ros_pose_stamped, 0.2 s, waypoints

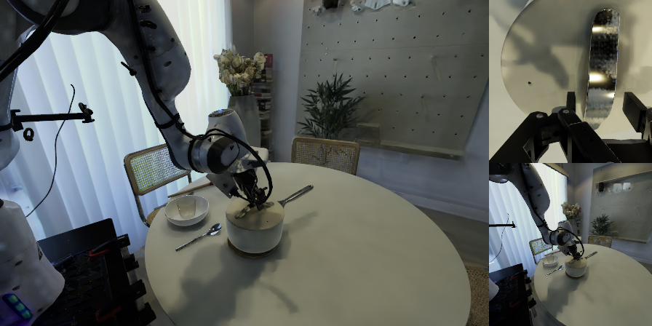R 612 -39 155, 33 -2 -95, 5 100 0, 48. Camera 190 -574 603, 53 75 -40, 81 -58 -1
pose: {position: {x: 0.6121, y: -0.0389, z: 0.1548}, orientation: {x: 0.027, y: 0.986, z: -0.004, w: 0.165}}
gripper: {position: 0.0479}

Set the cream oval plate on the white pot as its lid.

pose: {position: {x: 0.5923, y: -0.0379, z: 0.2084}, orientation: {x: 0.027, y: 0.986, z: -0.004, w: 0.163}}
gripper: {position: 0.0483}
